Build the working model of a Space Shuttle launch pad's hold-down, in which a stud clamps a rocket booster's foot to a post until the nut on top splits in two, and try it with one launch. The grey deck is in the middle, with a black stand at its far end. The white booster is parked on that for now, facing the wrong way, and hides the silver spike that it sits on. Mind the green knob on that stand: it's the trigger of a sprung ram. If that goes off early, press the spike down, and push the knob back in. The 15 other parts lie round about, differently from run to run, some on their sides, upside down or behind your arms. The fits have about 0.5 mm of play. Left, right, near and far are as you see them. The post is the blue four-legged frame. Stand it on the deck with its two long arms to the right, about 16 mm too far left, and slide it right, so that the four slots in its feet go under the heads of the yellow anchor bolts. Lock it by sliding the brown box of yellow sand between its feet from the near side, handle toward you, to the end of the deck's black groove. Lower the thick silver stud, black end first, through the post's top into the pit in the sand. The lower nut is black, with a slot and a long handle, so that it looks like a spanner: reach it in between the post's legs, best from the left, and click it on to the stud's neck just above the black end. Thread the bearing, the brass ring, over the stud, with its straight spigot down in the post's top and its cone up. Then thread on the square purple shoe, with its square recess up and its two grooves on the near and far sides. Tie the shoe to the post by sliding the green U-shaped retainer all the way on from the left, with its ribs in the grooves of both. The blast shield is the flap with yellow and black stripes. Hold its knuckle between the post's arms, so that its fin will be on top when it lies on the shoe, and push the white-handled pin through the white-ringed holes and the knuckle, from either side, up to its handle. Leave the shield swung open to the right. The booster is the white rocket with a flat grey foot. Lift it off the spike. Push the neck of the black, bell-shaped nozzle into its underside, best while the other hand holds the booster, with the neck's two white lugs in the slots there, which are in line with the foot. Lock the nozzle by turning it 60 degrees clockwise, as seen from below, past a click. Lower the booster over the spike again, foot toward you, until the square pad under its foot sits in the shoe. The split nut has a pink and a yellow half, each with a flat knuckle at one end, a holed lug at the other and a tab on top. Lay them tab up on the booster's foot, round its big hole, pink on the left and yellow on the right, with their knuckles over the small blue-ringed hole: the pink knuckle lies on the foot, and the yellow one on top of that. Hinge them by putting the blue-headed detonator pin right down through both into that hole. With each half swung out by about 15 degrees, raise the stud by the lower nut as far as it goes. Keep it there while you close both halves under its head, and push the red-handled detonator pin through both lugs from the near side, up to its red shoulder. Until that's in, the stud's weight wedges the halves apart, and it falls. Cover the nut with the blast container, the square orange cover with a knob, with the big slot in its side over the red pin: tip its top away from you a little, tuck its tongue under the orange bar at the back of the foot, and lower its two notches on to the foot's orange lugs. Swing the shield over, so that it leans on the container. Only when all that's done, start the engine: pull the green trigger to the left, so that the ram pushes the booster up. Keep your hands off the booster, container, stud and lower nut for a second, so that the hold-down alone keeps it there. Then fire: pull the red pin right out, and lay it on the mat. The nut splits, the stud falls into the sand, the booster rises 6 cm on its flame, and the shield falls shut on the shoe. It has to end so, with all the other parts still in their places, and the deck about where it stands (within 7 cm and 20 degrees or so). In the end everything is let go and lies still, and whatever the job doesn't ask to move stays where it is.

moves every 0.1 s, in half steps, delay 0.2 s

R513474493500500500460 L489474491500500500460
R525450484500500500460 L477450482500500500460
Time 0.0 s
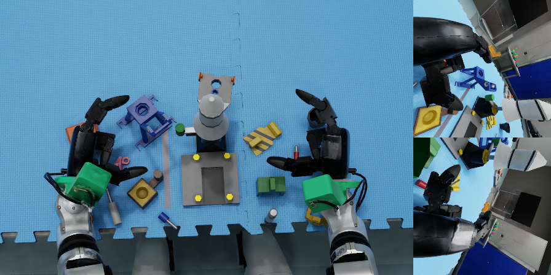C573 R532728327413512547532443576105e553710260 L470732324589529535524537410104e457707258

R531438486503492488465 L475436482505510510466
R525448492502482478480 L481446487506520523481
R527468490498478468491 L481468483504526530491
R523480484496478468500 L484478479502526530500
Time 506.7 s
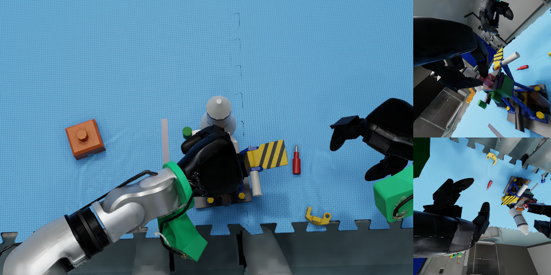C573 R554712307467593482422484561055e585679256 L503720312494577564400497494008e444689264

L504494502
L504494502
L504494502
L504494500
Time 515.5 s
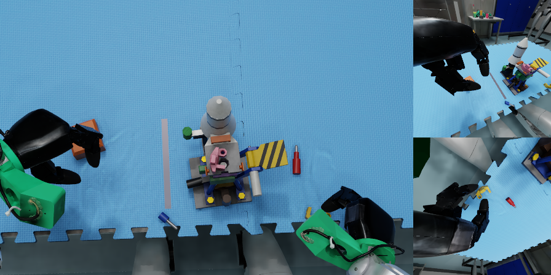C573 R550746290451586515529500596030e585692238 L453713304534593484427515433023e433681253

L500496502
R496510502500502498500 L500496502
R492516505 L500496502
R492520505 L500496502
R496516506500502496500 L500496502
R498514506 L500496502
R496512506 L500496502
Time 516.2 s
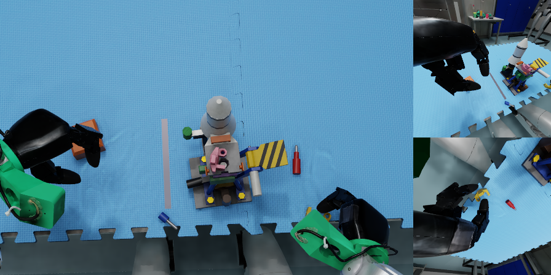C573 R549748290451586515530500595030e584695239 L453713304534593484427515433023e433681253

R496514506 L500496502
R494512506
R498508504
R500502504
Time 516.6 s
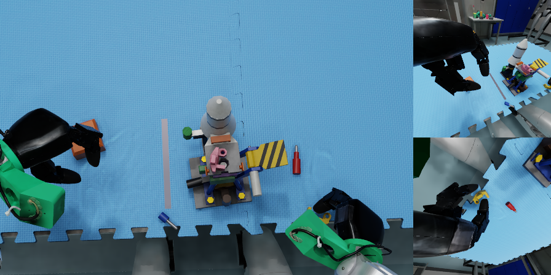C573 R548751290452587515530500595030e582697239 L453713304534593484427515433023e433681253

R500498504
R500498504
R500498504
R500498504
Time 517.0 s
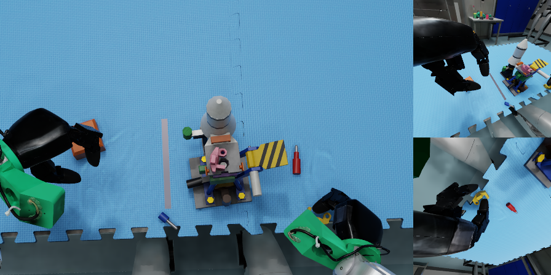C573 R548752290453587515530500595030e582698239 L453713304534593484427516433023e433681253

R500498504
R500498504
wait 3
R500500500500502500472
R500500500500502500472
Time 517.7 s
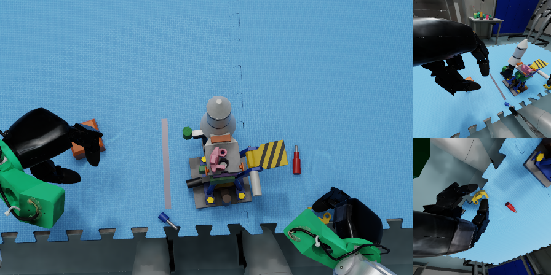C573 R547751291453587516530499595030e582698240 L453713304534593484427516433023e433681253

R500500500500502500482
hold
hold
hold
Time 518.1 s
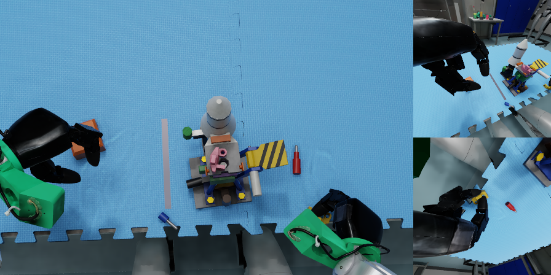C573 R548751291453587516531499595007e582698240 L453712304534593485427516433023e433681253

hold
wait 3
R500470500
R500440500
R500450498
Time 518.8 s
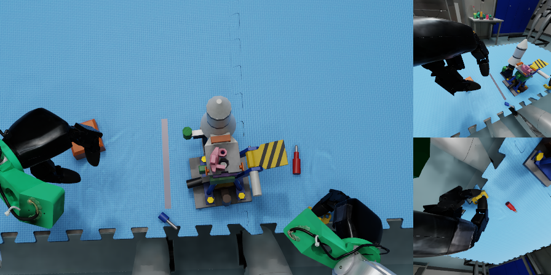C573 R547751291453587516531499595007e582698240 L453712304534593485427516433023e433681253

R496474498
R500496500
hold
hold
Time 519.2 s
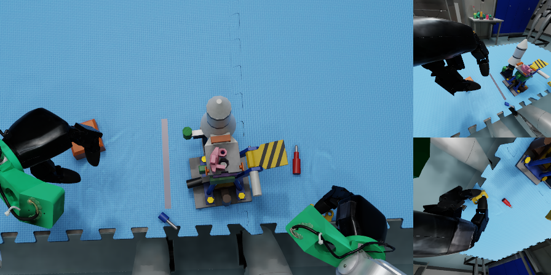C573 R547744291452586516531500595007e584695240 L453712304534593485427516433023e433681253

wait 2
R512500507500484500497
R519502515500468500497
R522502522502456498497
R514504521502452502497
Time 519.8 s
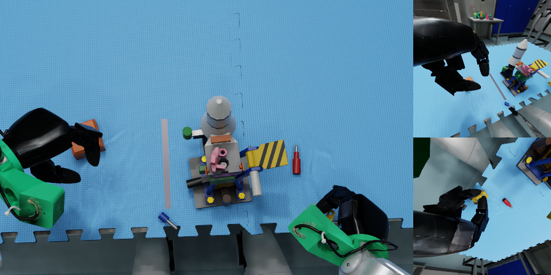C573 R549744291452587513527500596007e584693240 L453712304534593485427516433023e433681253

R519504519502452500497
R521504518500452500497
R525504520502452498497
R525504520500452498497
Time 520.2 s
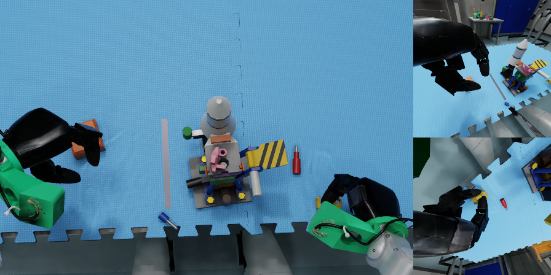C573 R551744295449586502504500600007e587687242 L453712304534593485427516433023e433681253

R527504520500454498497
R527504518500454498497
R529504518500454498497
R529502516500458498497
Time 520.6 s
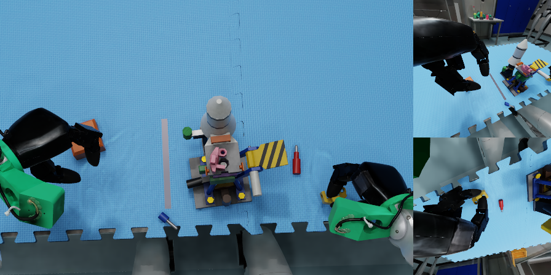C573 R555745299451586486472499596007e585688247 L453712304534593485427516433023e433681253

R523502510500470498497
R522508504498484498497
R512510503500492498497
R508512505
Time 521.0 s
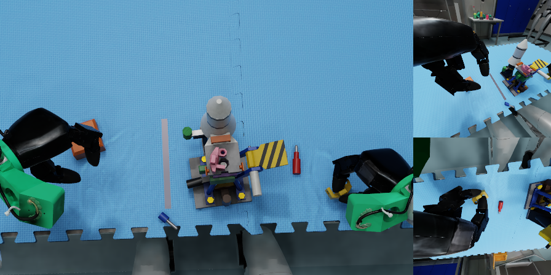C573 R558746301456586476451499587007e582691253 L453712304534593485427516433023e433681253

R510512507502496500497
R505512508
R510508507
R508502505
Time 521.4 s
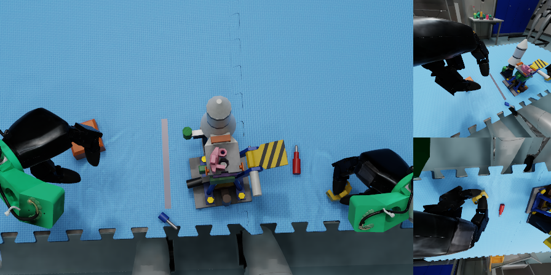C573 R558749301457586473447500585007e579693255 L453712304534593485427516433023e433681253

R506496506
R504494506
R502494506
R502496506
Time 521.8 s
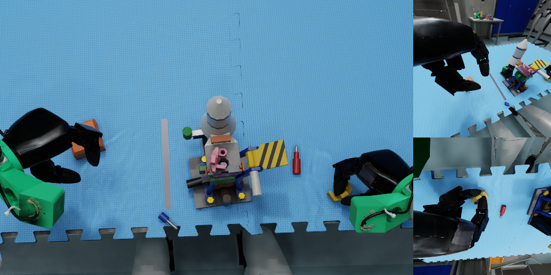C573 R559750301457586473447500585007e578695257 L453712304534593485427516433023e433681253

R504496506
R504496506
R502494506
R501494508
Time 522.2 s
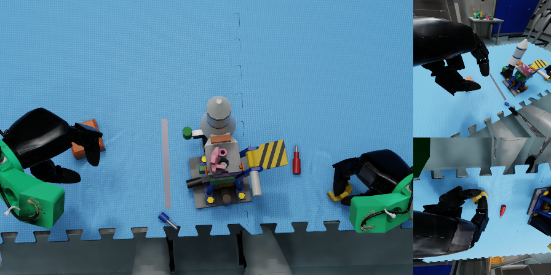C573 R559750301457586473446500584007e578695257 L453712304534593485427516433023e433681253

R501494508
R504496506
R502496506
R502496506
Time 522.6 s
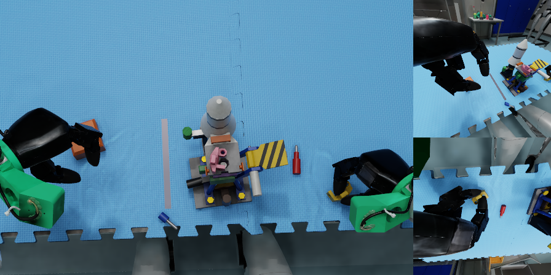C573 R559750301457586473446500584007e578695257 L453712304534593485427516433023e433681253

R504496506
R504496506
R502496506
R502496506
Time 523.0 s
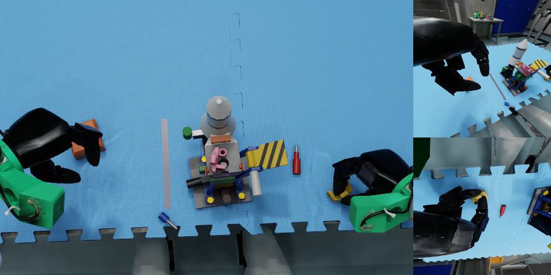C573 R559750301457586473446500584007e578695257 L453712304534593485427516433023e433681253

R502494506
R502494506
R504494506
R506496506
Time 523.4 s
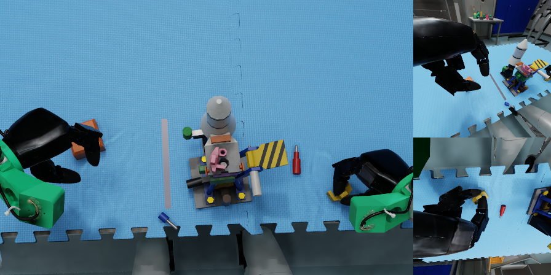C573 R559750301457586473446500584007e578695257 L453712304534593485427516433023e433681253

R506496506
R504496506
R502498506500500500497
R501502508
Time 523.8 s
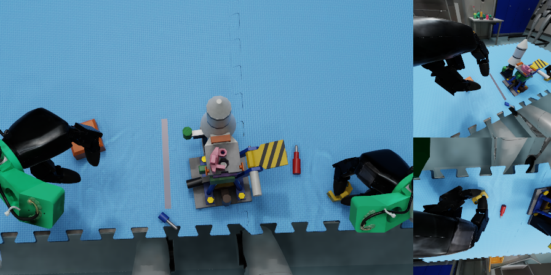C573 R559750301457586473446500584007e578695257 L453712304534593485427516433023e433681253

R504504506502500498497
R508506507
R506500506
R508498507
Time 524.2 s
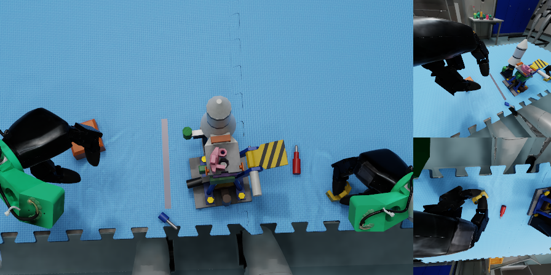C573 R559751301457586473446500584007e577695258 L453712304534593485427516433023e433681253

R506498504
R504498504
R502496504
R502496504
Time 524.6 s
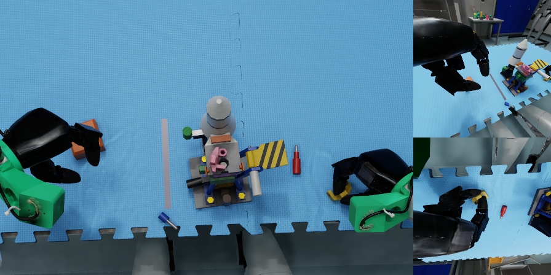C573 R559751301458587473446500584007e576696258 L453712304534593485427516433023e433681253

R504496504
R506498504
R506498504
R504498504
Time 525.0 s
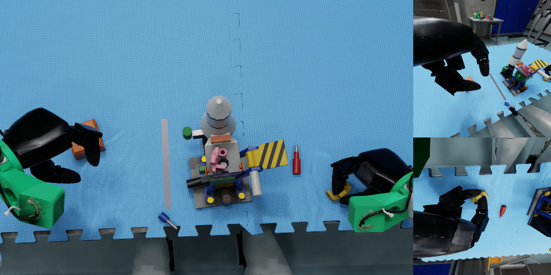C573 R559751302458587473445499584007e576696258 L453712304534593485427516433023e433681253

R502498504
R502496504
R502496504
R502498504500500500530
R506498504500502500530
